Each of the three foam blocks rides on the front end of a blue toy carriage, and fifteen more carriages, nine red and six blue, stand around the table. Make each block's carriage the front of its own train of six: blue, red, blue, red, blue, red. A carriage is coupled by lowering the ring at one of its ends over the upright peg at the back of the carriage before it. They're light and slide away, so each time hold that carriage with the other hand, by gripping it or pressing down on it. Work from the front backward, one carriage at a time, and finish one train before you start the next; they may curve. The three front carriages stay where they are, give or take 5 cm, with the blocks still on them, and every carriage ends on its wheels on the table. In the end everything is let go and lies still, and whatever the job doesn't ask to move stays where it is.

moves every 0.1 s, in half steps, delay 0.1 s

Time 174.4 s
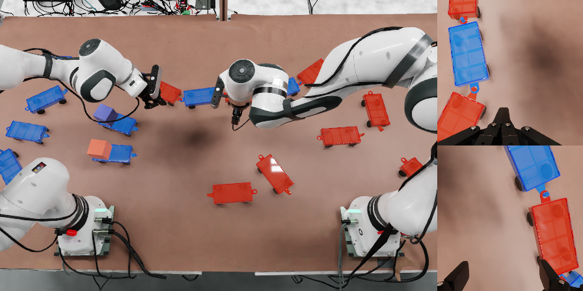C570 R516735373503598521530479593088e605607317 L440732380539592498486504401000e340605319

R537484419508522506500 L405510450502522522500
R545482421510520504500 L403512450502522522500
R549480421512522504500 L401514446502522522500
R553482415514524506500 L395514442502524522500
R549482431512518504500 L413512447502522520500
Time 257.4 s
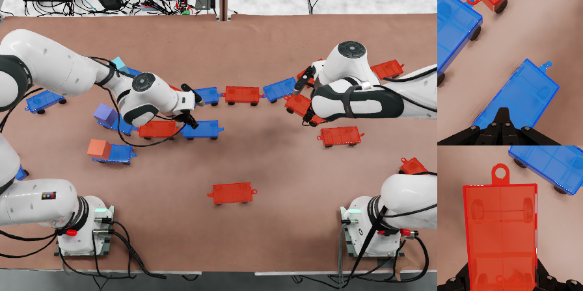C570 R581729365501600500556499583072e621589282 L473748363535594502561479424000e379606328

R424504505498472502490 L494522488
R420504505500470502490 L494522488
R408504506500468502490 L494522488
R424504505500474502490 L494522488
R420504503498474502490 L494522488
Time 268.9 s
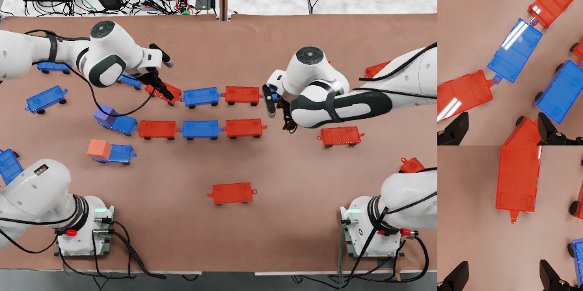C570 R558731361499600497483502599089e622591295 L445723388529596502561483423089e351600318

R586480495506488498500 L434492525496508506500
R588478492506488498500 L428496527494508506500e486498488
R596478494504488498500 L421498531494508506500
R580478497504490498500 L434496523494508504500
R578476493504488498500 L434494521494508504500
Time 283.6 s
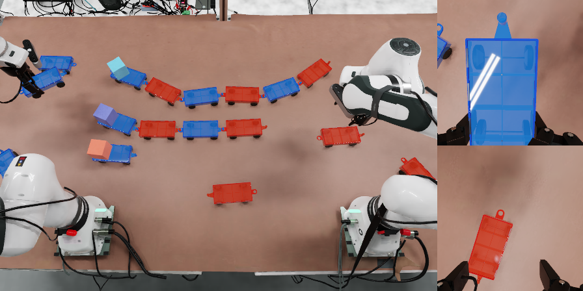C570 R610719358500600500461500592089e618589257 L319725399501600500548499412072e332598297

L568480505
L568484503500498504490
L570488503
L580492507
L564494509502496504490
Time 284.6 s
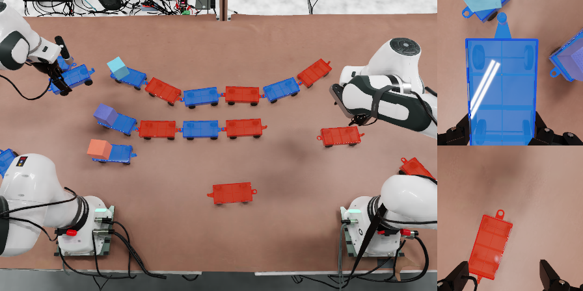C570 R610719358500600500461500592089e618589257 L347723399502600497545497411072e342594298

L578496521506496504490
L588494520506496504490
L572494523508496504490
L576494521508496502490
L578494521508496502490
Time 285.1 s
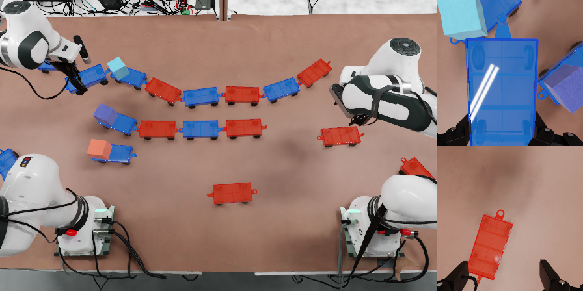C570 R610719358500600500461500592089e618589257 L364723399501600497544497410072e348593301

L588494520508494502490
L576494521508494502490
L580494519508496502490
L584494519506496502490
L592494516506496500490
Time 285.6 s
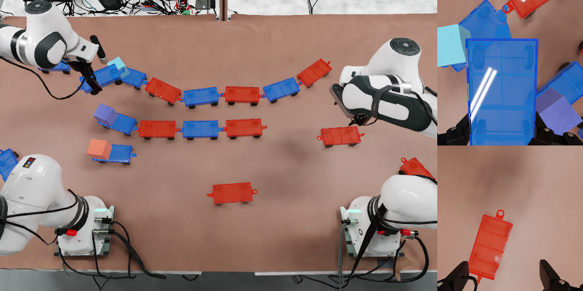C570 R610719358500600500461500592089e618589257 L377723399500600497544497410072e351593303

L576494519506496500490
L576494519506496500490
L578494519506496500490
L588494518506496500490
L576494521506496500490
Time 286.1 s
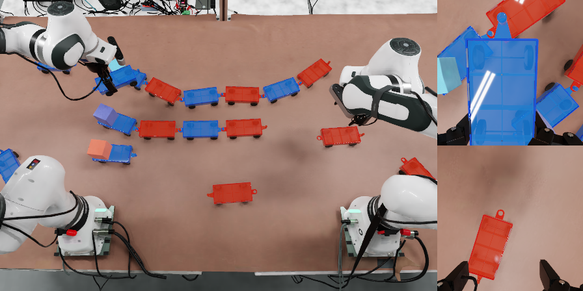C570 R610719358500600500461500592089e618589257 L394723397500600497544497410072e355593305

L580494521506496500490
L582494519506496500490
L590496516506496500490
L576496517
L580498515
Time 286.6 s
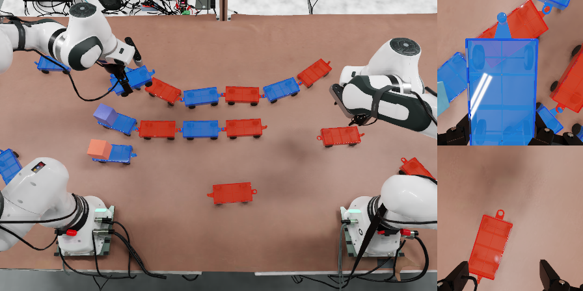C570 R610719358500600500461500592089e618589257 L410722396500600498544498410072e359593307

L582500513
L590502510504500498490
L578502511
L582504507
L586506505
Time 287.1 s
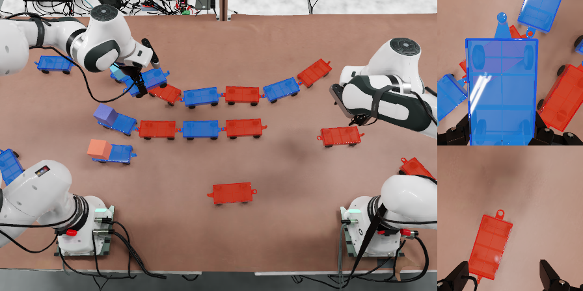C570 R610719358500600500461500592089e618589257 L422721393499600500543500410072e363594309

L596508502
L582510505
L586510503
L588512500
L596512498498498498490
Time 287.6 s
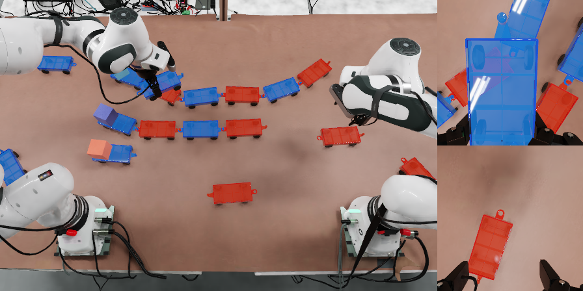C570 R610719358500600500461500592089e618589257 L438721389500600500543501410072e366595313

L582514501
L586514499e519532556
L588516496e523532554
L596516492500498498490
L582516495
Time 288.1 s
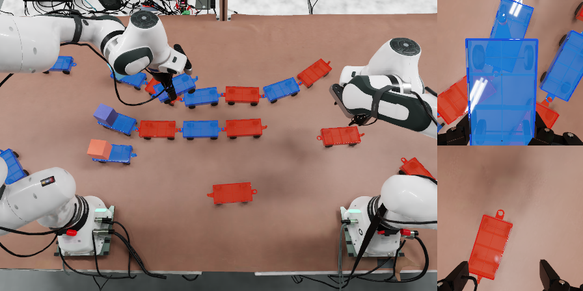C570 R610719358500600500461500592089e618589257 L451720385500600500543500410072e370597317

L584516493
L584518491
L592520488500498500490
L580522493
L582524491
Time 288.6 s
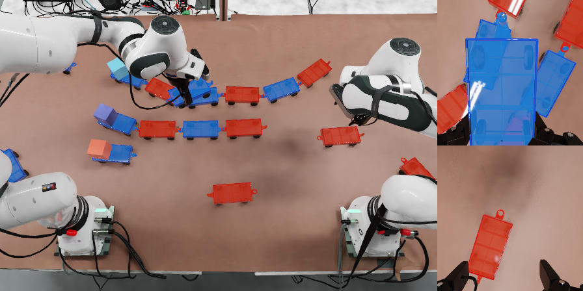C570 R610719358500600500461500592089e618589257 L467719379501600500542500409072e376599320

L586524489
L592524482
L580526489
L582526487500498502490
L584528485
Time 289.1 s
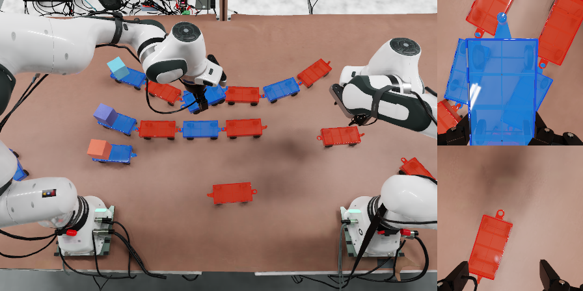C570 R610719358500600500461500592089e618589257 L480719372501600500541499409072e382602323

L592528480
L578530487
L580530483
L582532483502498502490
L590532476
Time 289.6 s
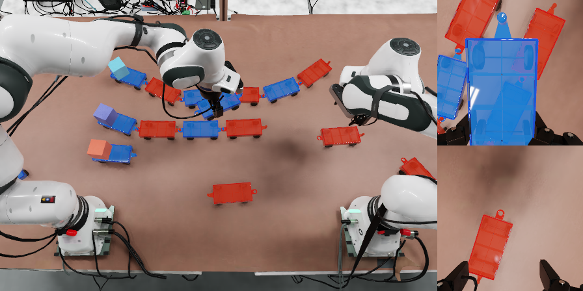C570 R610719358500600500461500592089e618589257 L493718365501600499540499408072e389606325

L576534483
L580534481
L582536479
L588536476
L576538483
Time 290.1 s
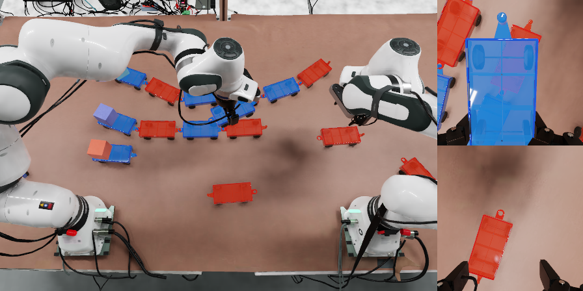C570 R610719358500600500461500592089e618589257 L506717357501600499539499408072e396609326

L578540479
L580540477502496502490
L588542473
L574542481
L578546479502496504490
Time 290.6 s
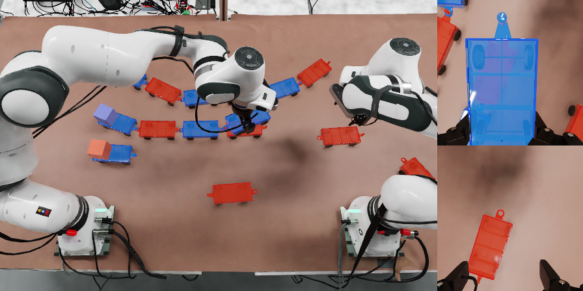C570 R610719358500600500461500592089e618589257 L519717348502600498539498408072e405614326

L580548477504496504490
L588550473504496504490e588570494
L574552479504494506490
L576558477504494506490
L578564473504494506490
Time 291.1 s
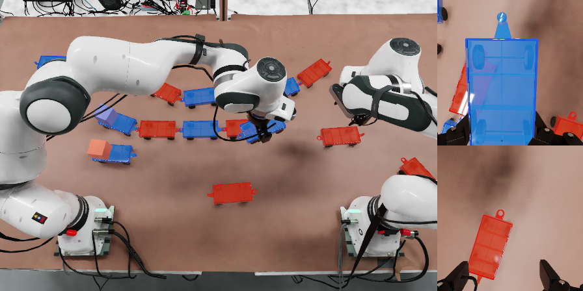C570 R610719358500600500461500592089e618589257 L530717340502600498537498407072e414619324

L583570469504494504490
L570570477504494504490
L568584479504494506490
L566596481506494506490
L570606481506494506490
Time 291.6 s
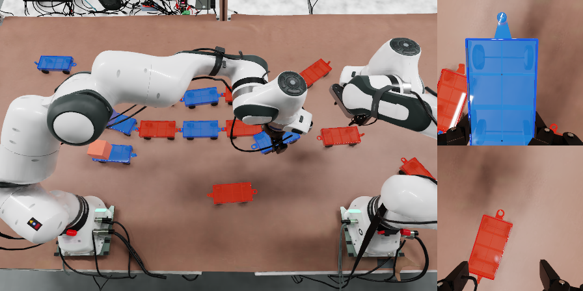C570 R610719358500600500461500592089e618589257 L543721331502600497537496407072e424627321

L560600485506494506490
L550614491506494506490
L540628497508494506490
L534636501508492506490
L528626504508492506490
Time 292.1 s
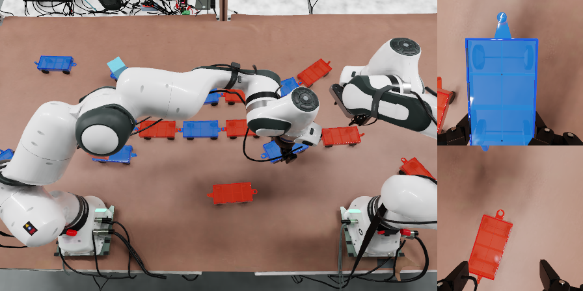C570 R610719358500600500461500592089e618589257 L551732326501600496536496407072e432637318

L524620508508494504490
L520612512510494502490
L516606514510494502490
L512598514510494502490
L510592512510494502490
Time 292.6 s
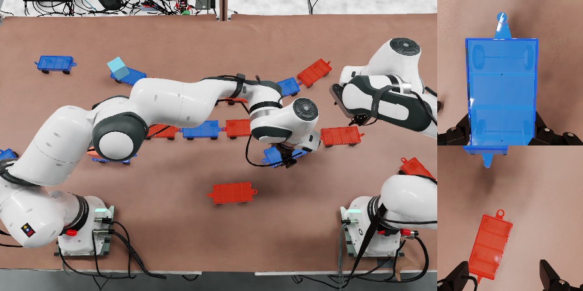C570 R610719358500600500461500592089e618589257 L552742325500600495537495407072e436644317

L510582512510496502490
L510578510512496502490
L510578510512496502490
L510580510512496502490
L508582510510496500490
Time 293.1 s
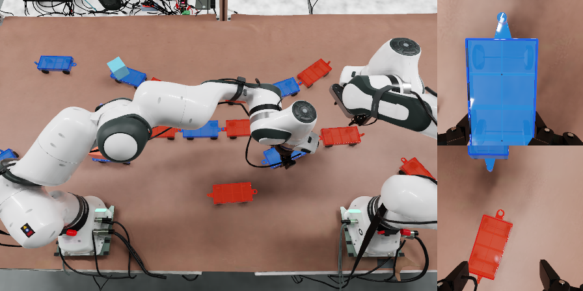C570 R610719358500600500461500592089e618589257 L553746325500600495537496407072e437647317

L508582510510496500490
L506578510510496502490
L504572510510496502490
L506566510510496502490
L506564510512496502490
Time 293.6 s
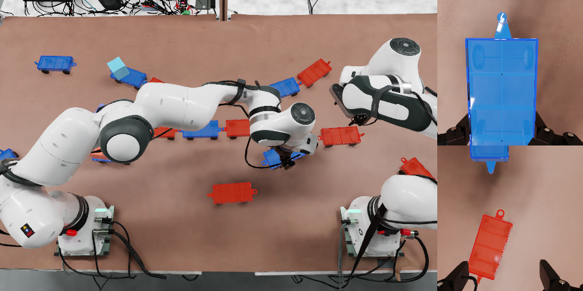C570 R610719358500600500461500592089e618589257 L553748325501600495538495407072e438649317

L506562510512496502490
L504564508512496502490
L504564508510496502490
L504564508510496502490
L504564508510496502490
L504564508510496502490
L504564508510496502490
L504558504508496502490
L504544502506498502490
L504524502
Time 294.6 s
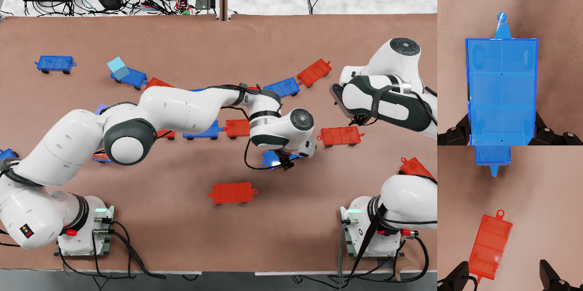C570 R610719358500600500461500592089e618589257 L553754326500600498539499408072e439651316

L502508506
L500500508
L498498508
L498500506
L496502504
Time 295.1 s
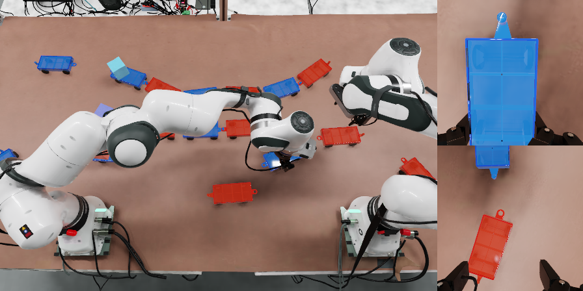C570 R610719358500600500461500592089e618589257 L554756326500600499539499408072e439653316

L496502504
L494502504
L494502504
L494502504
L494502504
L494502504
L494502502
L496502500
L496502500
L496502498
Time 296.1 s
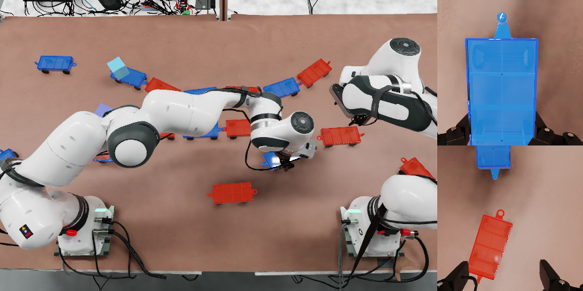C570 R610719358500600500461500592089e618589257 L554756327500600500539500408072e440653316

L496500500
L496500500
L496500500
L496500500500500500517
L496500500500500500517
L496500500500500500517
L496500500500500500514
L496500498
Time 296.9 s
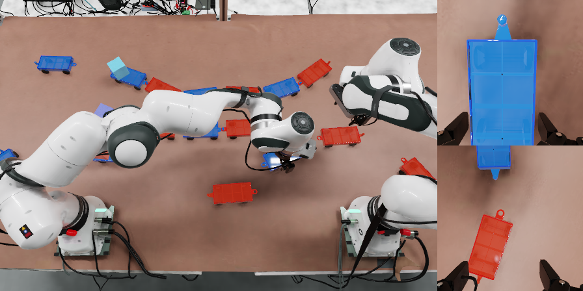C570 R610719358500600500461500592089e618589257 L554756327500600500539500408089e440653316

L496500498
L496500498
L496500498
L496500498
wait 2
L498484502
L498470502
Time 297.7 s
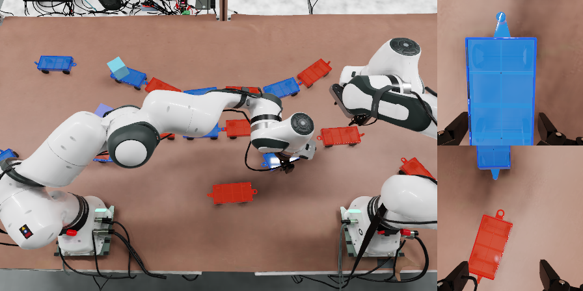C570 R610719358500600500461500592089e618589257 L554757326500600500539500408089e439653316

L498440502
L496416500
L468410493498498502500
L438414487496494504500
L416424481496492506500
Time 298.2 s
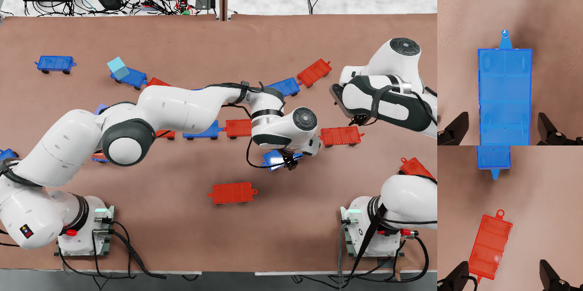C570 R610719358500600500461500592089e618589257 L555747327503600502540501408089e437647316

R494504496 L396444482494490506460
R486506492 L388458480494490504460
R480510488500500502500 L384468478494488502460
R482510490 L410478478492490502460
R470516483500502504500 L410480484492490502460
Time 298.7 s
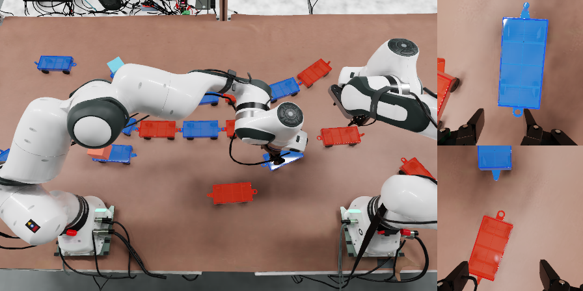C570 R610719358500600499460501592089e618589257 L540739327501600503545502411051e426632322

R458522475498502506500 L412478492492488502460
R443528467498502508500 L406478498492484500467
R427534457498504512500 L408476520494482500484
R417538451496504514500 L415474539494482500491e434436497
R413540447496504514500 L423474551494480498500
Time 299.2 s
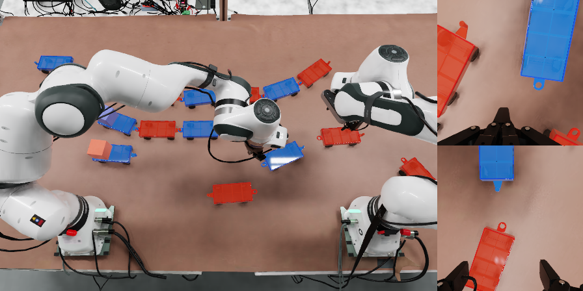C570 R603723354498600498459501591089e618589259 L524738330500600502552502415000e416622325

R411538446496504514500 L445474563496482498500
R411538446496504512500 L461476573496484498500
R411536444496504512500 L475478578496484498500
R435526459498506510500 L491480552494490498500
R437524457498506510500 L501480556494492498500
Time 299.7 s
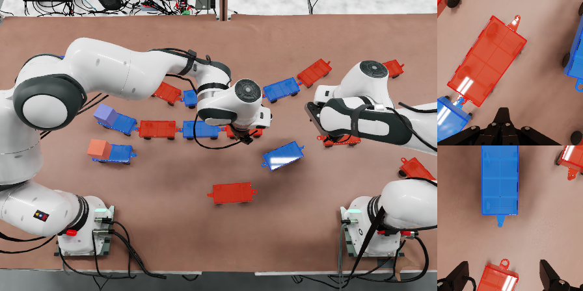C570 R587730345492600495458501591089e620589261 L513736346499600503562503422000e408617327

R433524455496506512500 L511480564494492498500
R423526449496504514500 L513478578492492498500
R439522459496504510500 L515482558492494498500
R437522455496504510500 L515498540490498498500
R433520455496506510500 L516514520488500500500
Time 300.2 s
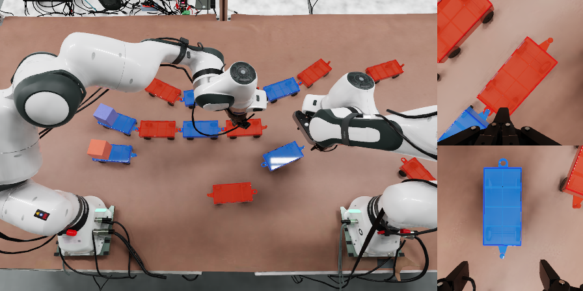C570 R577733339487599494458500591089e620588264 L512734358500600505567504426000e407617328

R429520453496506510500 L516524512488500500500
R437516457496506510500 L518524508488500500500
R449522467496506508500 L520524506490502500500
R462526477496506508500 L522522502492502500500
R470530483496506506500 L522518500492504498500
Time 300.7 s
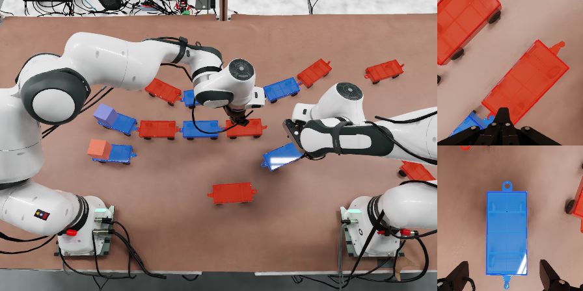C570 R567737333484598493458500591089e619588269 L511739361499600503568502427000e407620330

R472530484496506506500 L524516500494504498500
R474524486496506506500 L524512502494504498500
R478520488498504506500 L526506504496504498500
R480518490498504504500 L526502504496504498500
R484518490 L526500504496504496500
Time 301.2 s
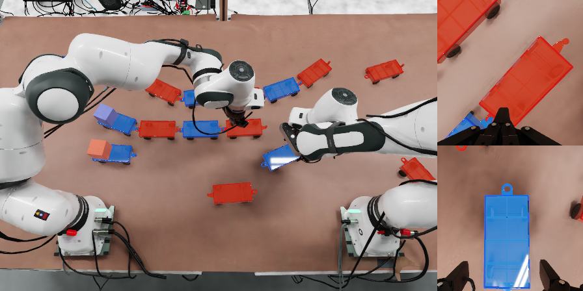C570 R566742332482598492459500591089e618588276 L511741361499600502568502427000e408621331

R486518490 L526500504496504498500
R488516492 L526500504496504498500
R488510492 L524500504496504498500
R488504494 L524500502496504498500
R490500494 L524502502496504498500
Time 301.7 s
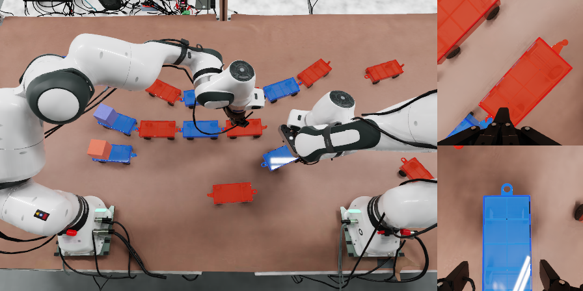C570 R565745331482598491459501591089e618589280 L511741361499600502568502427000e408621331

R492498494 L524502502496504498500
R492498494 L522502502496504498500
R492498494 L522502504496504498500
R492498494 L522500504496504498500
R492500494 L524500504496504498500
R492500494 L524500504496504498500
R494500494 L524500502496504498500
R494500494 L524500502496504498500
R494500494 L522500502496504498500
R494500496 L522500502496504498500
R494500496 L522500504496504498500
R494500496 L522500504496504498500
R496500496 L522500504496504498500
R496500496 L522500504496504498500
R496500496 L522500504496504498500
R496500496 L520502502496504498500
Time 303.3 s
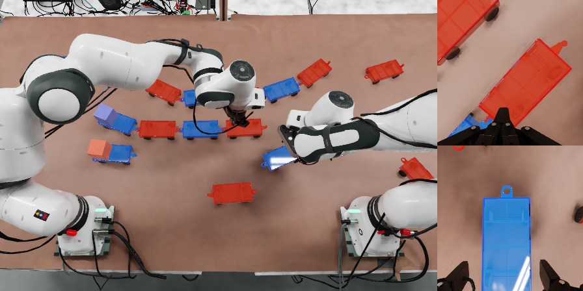C570 R564745331482598491459500591089e618589281 L512741361499600502568502427000e408622331

R496500496 L514502498
R496500496 L508502494
L502500494
L500498496
L500496496
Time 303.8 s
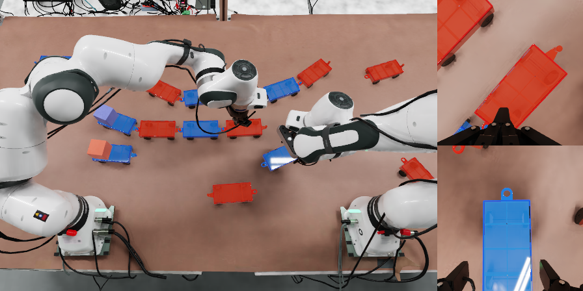C570 R563745330481598491460500592089e618589281 L514741362500600501567501426000e409623332

L500496496
L498496494
L498498494
L498498494
L498498494
L498498494
L498498494
L498498496
L496498498
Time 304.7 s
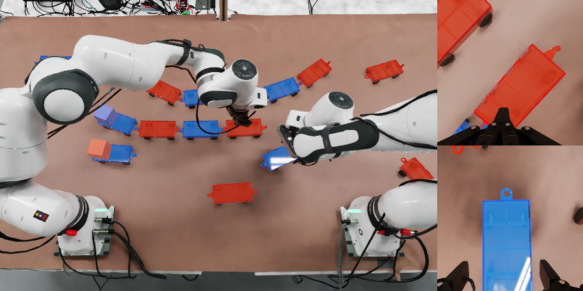C570 R563745330481598491460500592089e618589281 L514741361501600500567500426000e410623332

L496498500
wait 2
R506506506 L498508500
R510512510 L498518500
R510520508 L498524500
R508524506 L500530500
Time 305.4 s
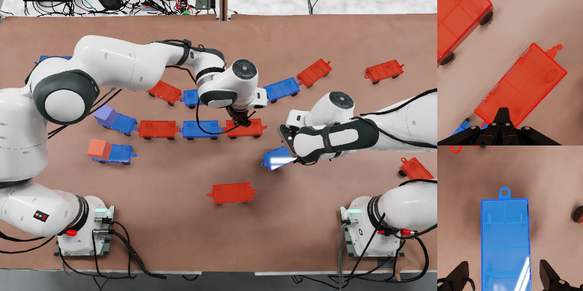C570 R564745331481598492462500592089e617589283 L514742361499600500567500426000e410624332

R506526502 L504532500
R504528502 L506532502
R504530502500494500500 L510530504
R504532504500492500500 L512528506
R504536504500492500500 L512524506504500494500
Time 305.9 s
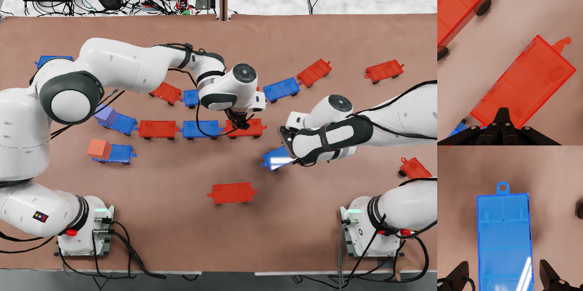C570 R564750331480598492463500593089e617591290 L513747360498600498567500426000e411626332

R502540504500492500500 L512522508504500494500
R500534504500492500500 L510520508504500496500
R498526504500492500500 L510522508504500496500
R494514504500492500500 L510524508504500496500
R492504506500494500500 L510526508504500496500
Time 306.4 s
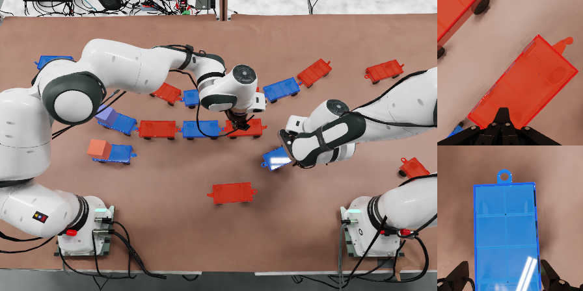C570 R566756331481598492462500593089e616593297 L513748360498600498567500426000e412627333

R490498508500494502500 L510526508504500496500
R490496508 L508526506504500496500
R492496508500494500460 L508526506504500496500
R492498506500494500460 L508526506504500496500
R494498506500494500460 L508526506504500496500
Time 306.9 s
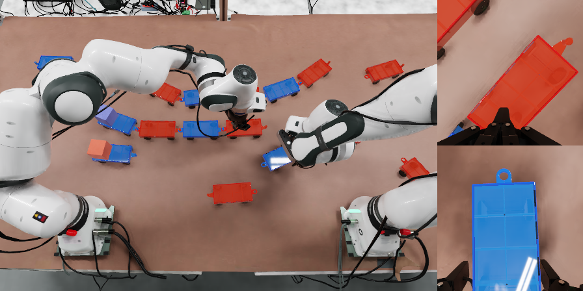C570 R565756331481598492462500592080e616594299 L513748360498600498567500426000e412627333

R494498504500496500460 L508526506504500496500
R494498504500496500460 L508526506
R494498504500496500460 L508526506
R494498504 L508526506
R494498504 L508526506
